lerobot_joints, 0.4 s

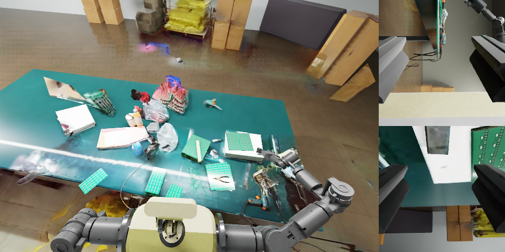R joints 13 31 -33 -78 66 33 -129, 611 -632 166, 71 -14 -69, 20 98 1, 54. L joints -53 -66 106 -90 -130 62 49, 174 175 4, 33 -94 0, 1 1 100, 54. Camera -65 -49 1236, 64 1 -77, 5 -100 2
{"right_j1.pos": 13.4, "right_j2.pos": 30.8, "right_j3.pos": -32.5, "right_j4.pos": -78.5, "right_j5.pos": 65.5, "right_j6.pos": 33.4, "right_j7.pos": -128.9, "right_grip.pos": 70, "left_j1.pos": -53.1, "left_j2.pos": -65.7, "left_j3.pos": 105.8, "left_j4.pos": -90.2, "left_j5.pos": -130.4, "left_j6.pos": 62.3, "left_j7.pos": 48.7, "left_grip.pos": 70}

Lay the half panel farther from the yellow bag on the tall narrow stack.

{"right_j1.pos": 13.2, "right_j2.pos": 31.4, "right_j3.pos": -32.6, "right_j4.pos": -78.3, "right_j5.pos": 66.0, "right_j6.pos": 34.1, "right_j7.pos": -129.1, "right_grip.pos": 72, "left_j1.pos": -54.5, "left_j2.pos": -67.2, "left_j3.pos": 108.1, "left_j4.pos": -91.4, "left_j5.pos": -129.0, "left_j6.pos": 58.9, "left_j7.pos": 47.5, "left_grip.pos": 62}
